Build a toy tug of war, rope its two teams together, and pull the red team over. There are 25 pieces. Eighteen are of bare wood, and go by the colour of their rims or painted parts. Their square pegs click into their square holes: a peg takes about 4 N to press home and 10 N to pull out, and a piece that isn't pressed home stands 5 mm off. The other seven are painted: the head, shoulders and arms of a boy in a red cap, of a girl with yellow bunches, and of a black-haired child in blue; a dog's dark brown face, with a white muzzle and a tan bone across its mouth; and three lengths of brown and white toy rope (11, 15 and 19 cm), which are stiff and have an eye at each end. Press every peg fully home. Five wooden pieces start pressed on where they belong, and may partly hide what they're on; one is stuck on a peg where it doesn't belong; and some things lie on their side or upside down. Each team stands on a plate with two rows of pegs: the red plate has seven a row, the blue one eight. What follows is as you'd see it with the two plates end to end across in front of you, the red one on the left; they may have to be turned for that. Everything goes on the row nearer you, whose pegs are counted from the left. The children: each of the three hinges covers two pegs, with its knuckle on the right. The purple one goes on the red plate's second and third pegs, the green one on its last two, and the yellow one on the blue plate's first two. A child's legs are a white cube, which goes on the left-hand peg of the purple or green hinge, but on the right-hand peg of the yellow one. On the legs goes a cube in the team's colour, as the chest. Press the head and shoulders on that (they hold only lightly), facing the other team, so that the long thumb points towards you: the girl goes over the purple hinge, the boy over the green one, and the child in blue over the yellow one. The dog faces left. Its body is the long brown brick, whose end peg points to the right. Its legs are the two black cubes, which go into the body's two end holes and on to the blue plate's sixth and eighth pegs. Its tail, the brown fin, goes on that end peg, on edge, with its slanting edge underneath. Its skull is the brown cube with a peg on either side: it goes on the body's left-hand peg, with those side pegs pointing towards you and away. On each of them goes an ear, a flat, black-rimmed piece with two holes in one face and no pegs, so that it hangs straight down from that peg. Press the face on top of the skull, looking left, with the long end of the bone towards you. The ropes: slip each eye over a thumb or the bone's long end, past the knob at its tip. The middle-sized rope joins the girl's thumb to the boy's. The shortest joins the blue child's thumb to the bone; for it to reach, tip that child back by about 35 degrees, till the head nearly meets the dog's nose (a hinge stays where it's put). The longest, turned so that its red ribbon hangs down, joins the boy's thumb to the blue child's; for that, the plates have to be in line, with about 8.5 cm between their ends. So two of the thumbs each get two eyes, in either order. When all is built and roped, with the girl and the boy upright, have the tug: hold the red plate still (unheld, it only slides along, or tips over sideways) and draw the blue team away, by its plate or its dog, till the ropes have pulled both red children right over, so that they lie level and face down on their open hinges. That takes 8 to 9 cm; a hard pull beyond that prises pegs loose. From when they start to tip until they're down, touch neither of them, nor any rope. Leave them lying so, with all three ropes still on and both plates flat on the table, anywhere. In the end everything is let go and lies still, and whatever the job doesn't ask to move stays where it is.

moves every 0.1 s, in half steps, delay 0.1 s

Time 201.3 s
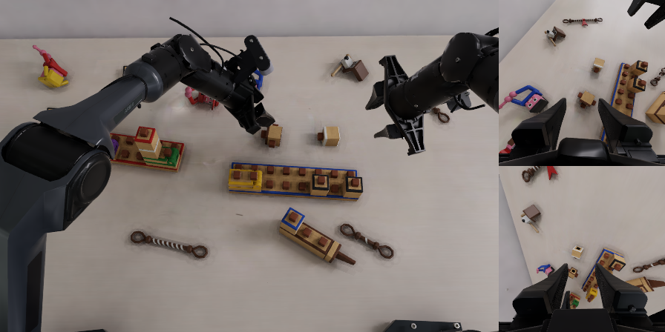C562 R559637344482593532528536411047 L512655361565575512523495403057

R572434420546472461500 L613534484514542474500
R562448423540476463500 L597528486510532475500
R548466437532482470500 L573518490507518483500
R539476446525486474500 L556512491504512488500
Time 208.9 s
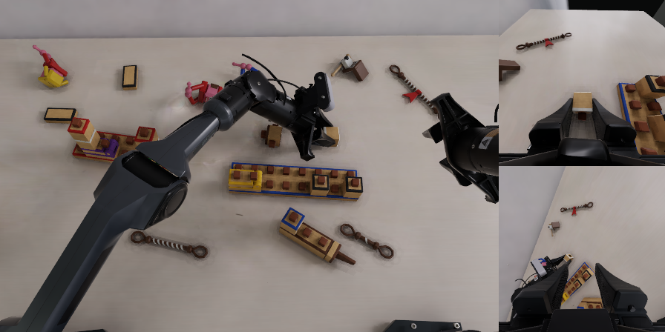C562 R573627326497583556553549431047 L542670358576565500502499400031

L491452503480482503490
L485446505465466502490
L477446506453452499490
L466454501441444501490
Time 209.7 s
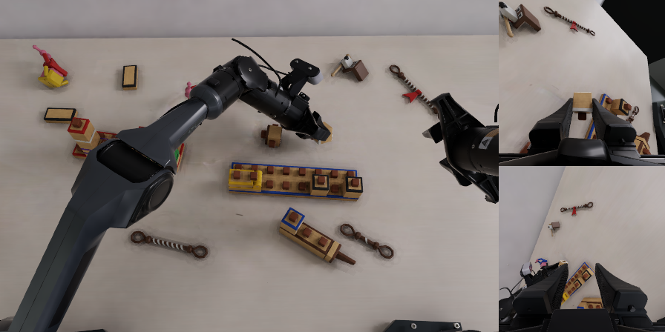C562 R573627326497583556553549431047 L534660354572569498547449427031

L456464496434430504490
L452462491428424506490
L449460488426420507490
L446462485426418507490
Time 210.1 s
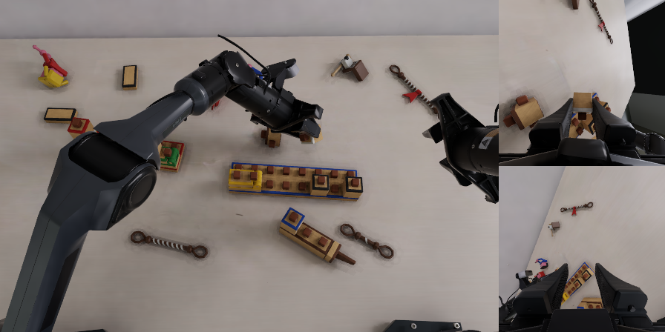C562 R573627326497583556553549431047 L527656351569572497570432477031

L445464481428418506490
L443468477428418506490
L443470475428418506490
L443470471428416506490
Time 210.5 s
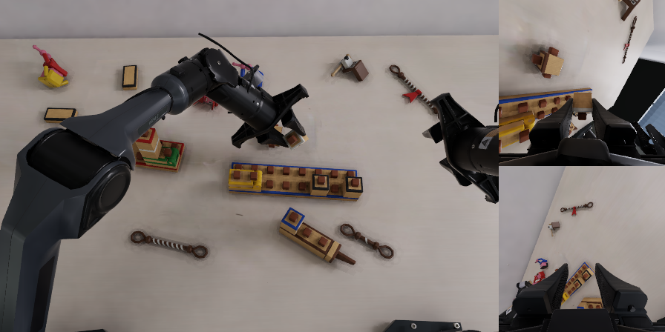C562 R573627326497583556553549431047 L518652345567574496570440539031

L443472469429414508490
L441474465431416509490
L443478463435420508490
L448482465443430507490
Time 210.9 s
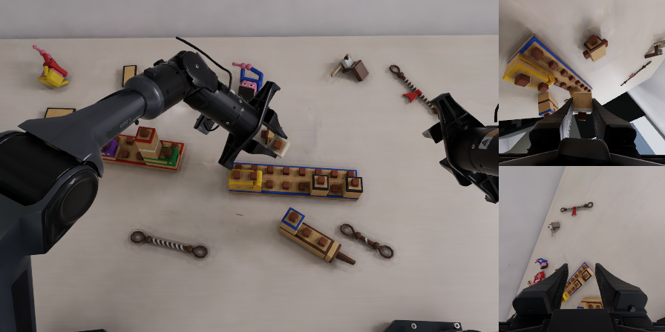C562 R573627326497583556553549431047 L509649337564576494543470585031

L451484468451436506490
L459488474462448507490
L466492480472458505490
L471508491486472503490
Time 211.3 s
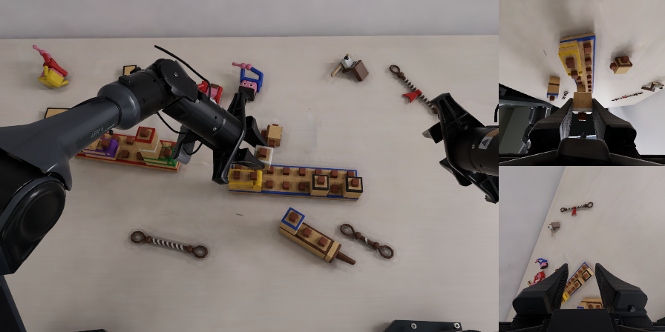C562 R573627326497583556553549431047 L503647331563578494515496599031

L476522498496484501490
L484532501498490501490
L492534501497494499490
L497522503
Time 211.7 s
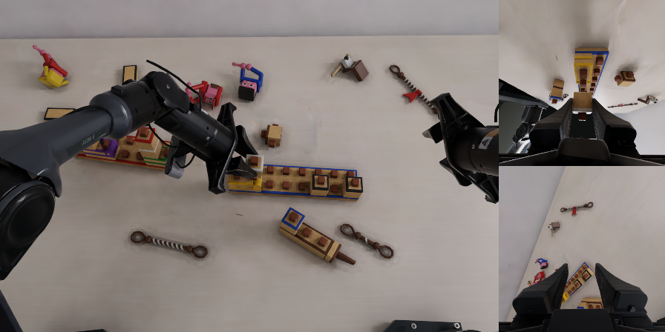C562 R573627326497583556553549431047 L500651330562579495508499600031

L498514505
L498508507
L498504507
L496504508
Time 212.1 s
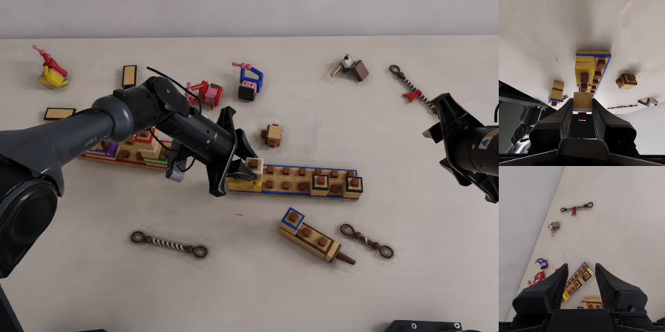C562 R573627326497583556553549431047 L500653329562578495508500600031

L496504508
L498506507
L498504507
L496504508
L498506507
L498506507
L496504508
L498504507
L496508508499500485490
L494512508497502472490
L494514506498502475490
L496514501499502484490
L499508498498500494490
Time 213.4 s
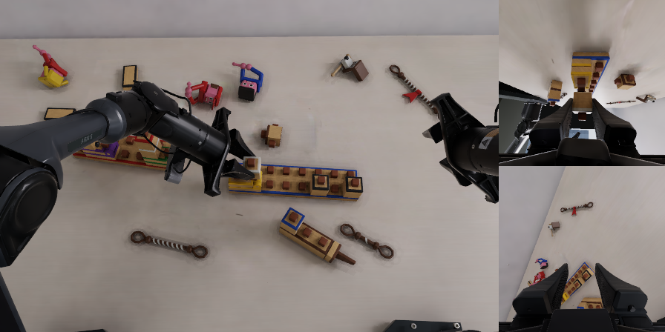C562 R573627326497583556553549431047 L499655331570571495508500600031

L501504497
hold
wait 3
L503496497496504501490
L504488494497506503490
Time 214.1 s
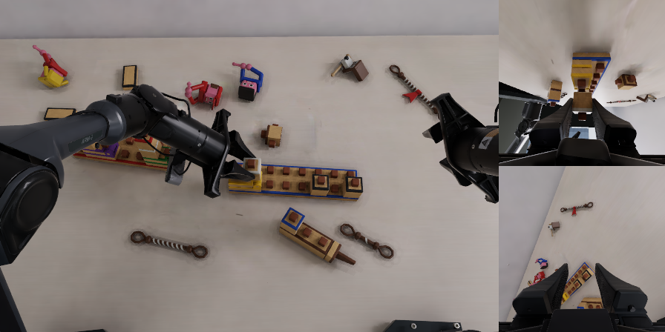C562 R573627326497583556553549431047 L499655330570571494508501600031

L505488496497506503490
L504490499
L503496501
L501500502
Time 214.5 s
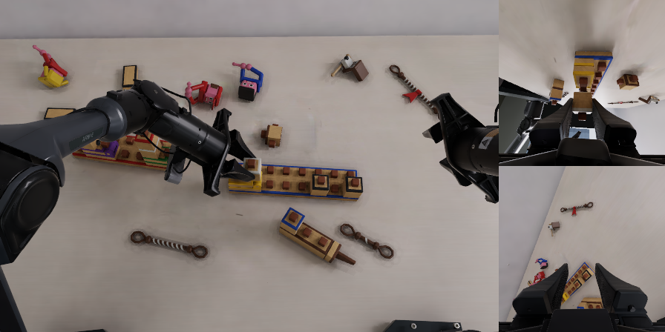C562 R573627326497583556553549431047 L499654330570571492509503600031

L501502502
L503506501
L503504501
hold
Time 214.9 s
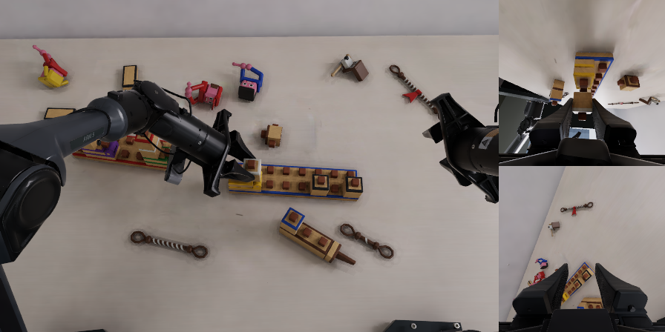C562 R573627326497583556553549431047 L499655330569571491509504600031

hold
hold
L503502501
L504506501504504499490
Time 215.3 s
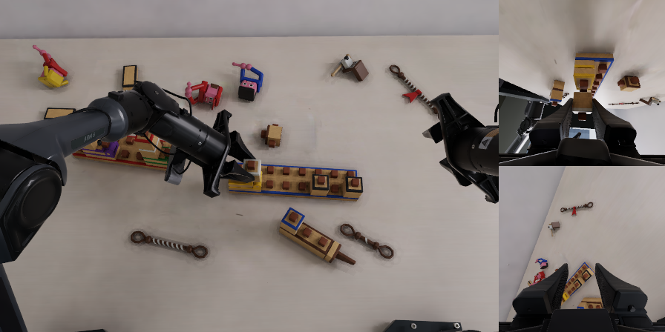C562 R573627326497583556553549431047 L499655330569572491510503599031

L504508501
L503508503
L503508503
L503510501
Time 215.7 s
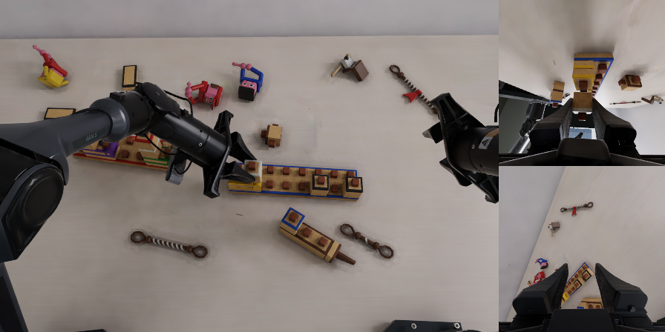C562 R573627326497583556553549431047 L500656330570571491512501599031

L501510502
L501510502
L500508500
L500506500
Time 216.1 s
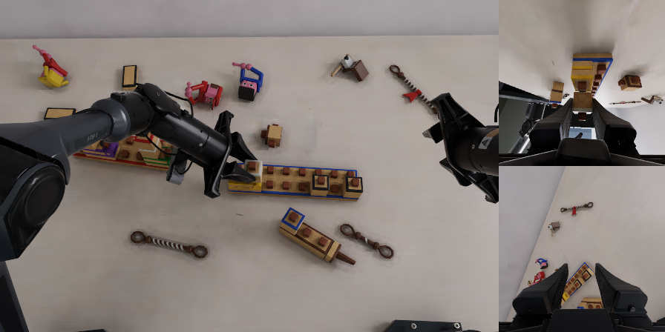C562 R573627326497583556553549431047 L500656330570571491512501599031

L500506500
L500506500
L500506500
L500506500
L500506500
L500506500
L500506500
L500506500
L500506500
L497506503
L494506506499500503490
L497506499
L497506492
L495508498
L493510505
L495510498
L497510492
L494520496
L490532497498498507490
L486546496497498510490
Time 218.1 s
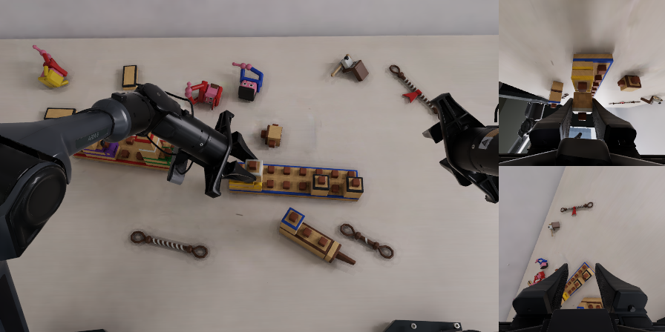C562 R573627326497583556553549431047 L500656330570570491511502599031

L480560496496498512490
L477566495496498514490
L475570494495498516490
L474566492497500516490
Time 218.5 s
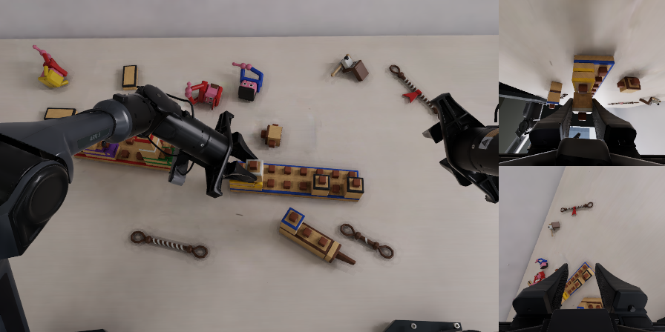C562 R573627326497583556553549431047 L500657331571570492510502599031

L474564492497500516490
L483542493498502511490
L492520494499502504490
L494512496499502504490
L496506495501504502490
L496508495
L495508493
L494508496
L494510496
L494508496
L494510496
L494510496
L494510496
L494508496
L494510496
L494508496
L494508496
L494508496
L491522499500506506490
L487534500497508510490
L484554501496506514490
L476574498495502516490
L471582495494500519490
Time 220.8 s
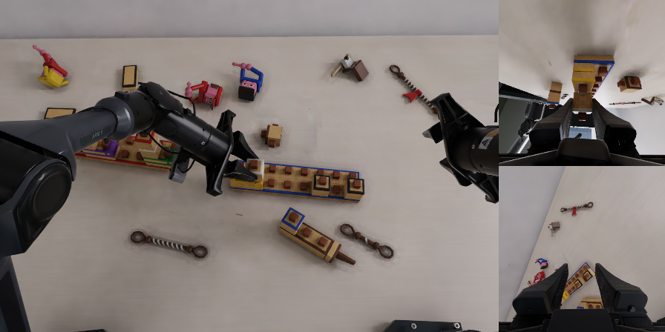C562 R573627326497583556553549431047 L501657331570570490512502599031

L468590492495498521490
L468586494496498520490
L469580496496500520490
L480546498499502511490
L492516501501502504490
L495508498501504502490
L497504497500504500490
L497506497
L497508497
L496508499
L496510499
L496510499
L496510499
L496508499
L496508499
L496510499
L496510499
L496510499
L496510499
L496508499
L491526499498506507490
L487542498498508511490
L478566497495504516490
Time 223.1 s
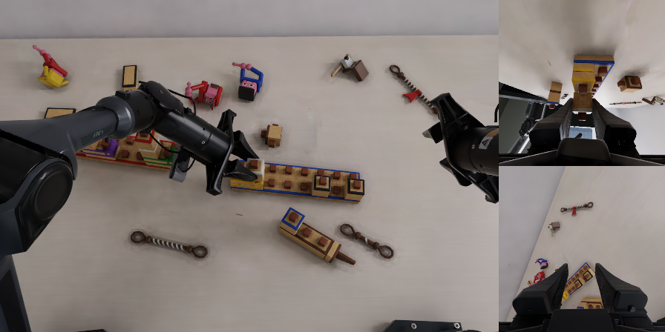C562 R573627326497583556553549431047 L501657331570570488514502599031

L470590493492500520490
L465602491493498523490
L461608490494498525490
L461604492496498525490
L462600494495498523490
L478560497498500513490
L492520501501502504490
L496506499501504502490
L499504496500506500490
L499506496
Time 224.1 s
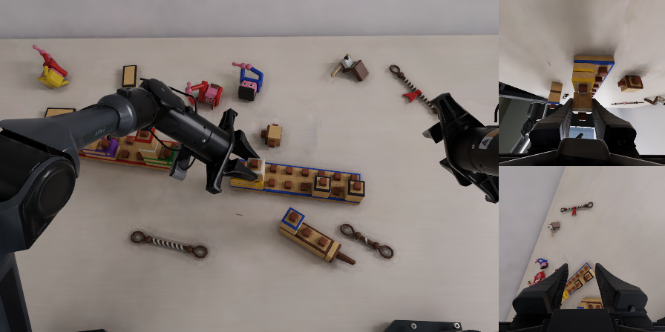C562 R573627326497583556553549431047 L501657331570570487515503599031

L497508497
L497508497
L497508497
L497508497
L497508497
L497508499
L497508497
L497508497
L497508497
L497508499
L497508497
L497508497
L491528499498506507490
L485550499496510512490
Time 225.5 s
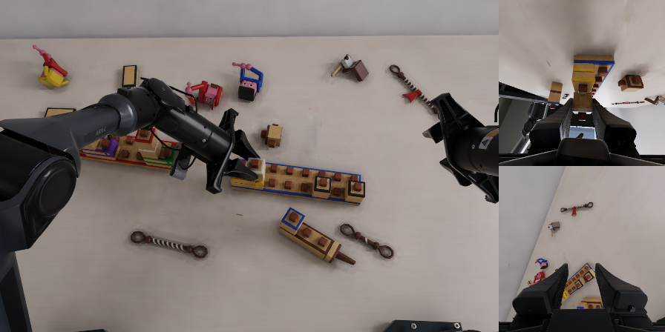C562 R573627326497583556553549431047 L501657331570570487516502599031

L474580498494506519490
L464610493491502524490
L458624489493498528490
L454630488495498529490
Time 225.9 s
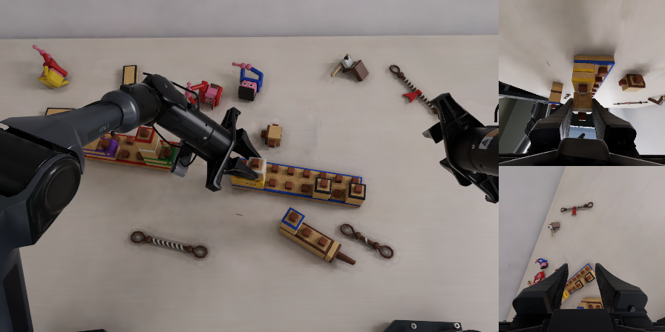C562 R573627326497583556553549431047 L501657332570570484519503598031

L455626492495498529490
L455624492497498528490
L473574496500500517490
L491526499502504506490
L496510499503504503490
L499500496502506499490
L498506494
L496508495
L497508499
L497508499
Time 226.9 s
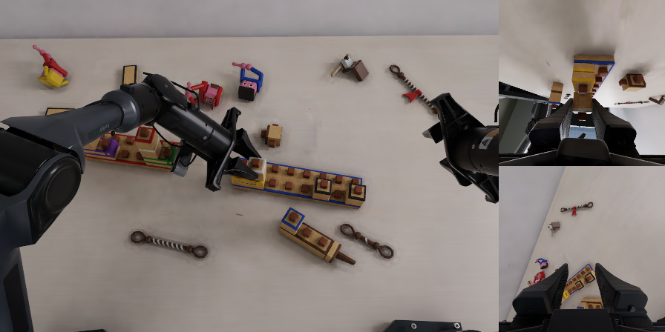C562 R573627326497583556553549431047 L501657332570570484520503598031

L497510499
L497510499
L497508497
L497508497
L497508499
L497510499
L497508499
L497508497
L497510497
L497508499500500506490
L498506501502498512490
L498504501503498514490
L499502498503498516490
L499500496505500513490
L501498496506500513490
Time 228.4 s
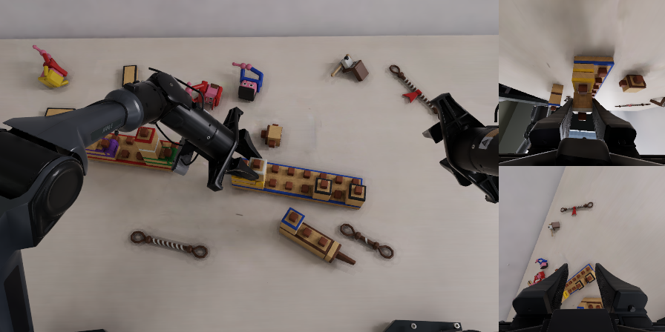C562 R573627326497583556553549431047 L502658332565575485521502598031

L499492498505500507490
L497492499
L497492499
L497492499
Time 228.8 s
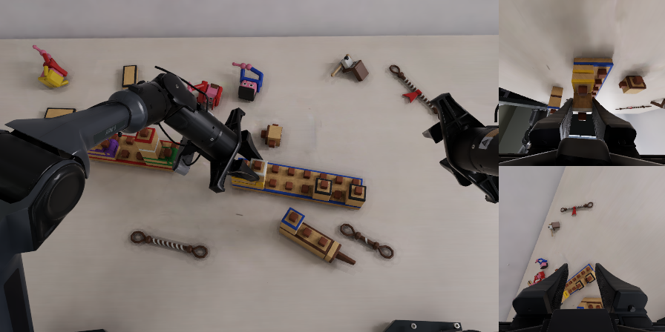C562 R573627326497583556553549431047 L502658331563576486521501598031

L497492499
L497492499
L497492499
L497492499
L498492501
L498492501
L498494501
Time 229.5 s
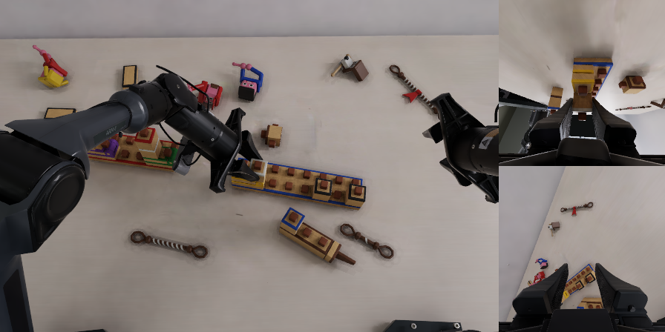C562 R573627326497583556553549431047 L502658331562577486521501598031

L500494500
L500492500
L498494501
L498494501
L498494501
L500494500
L496504501497498499490
L492514503
L487530500496496499490
L486546496495496504490
L484552495494496506490
L483556493493498509490
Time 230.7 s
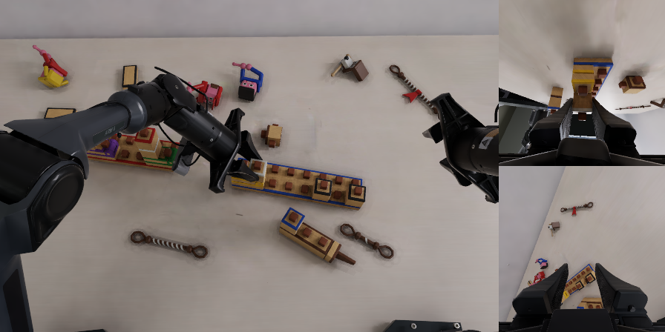C562 R573627326497583556553549431047 L502658331563576486520501598031

L481554494493498509490
L481554494493496509490
L490532497495498504490
L497510499497498499490
L500502500497500497490
L500496500499500496490
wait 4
R505500515509492489510 L499500503499498498517
R512500530519486476510 L499500503499498498517
R507508540529468456506 L501500502499498498514
